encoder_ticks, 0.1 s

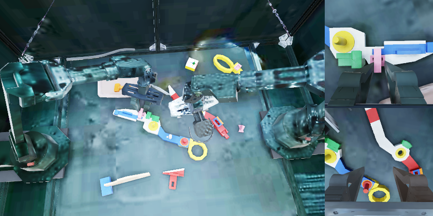R joints -13 11 12 -2 66 -112, 89 -86 99, 3 0 -100, 18 -98 1, 55. L joints 28 30 0 -13 75 -37, 136 89 33, -32 14 -94, 38 92 1, 19. Camera -168 27 795, 37 -3 -93, -9 -100 -1
1906,2170,2187,2030,2799,775,55,2362,2391,2053,1895,2906,1632,19

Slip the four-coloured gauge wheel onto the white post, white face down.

1852,2120,2230,2039,2802,785,55,2364,2374,2054,1893,2905,1630,19
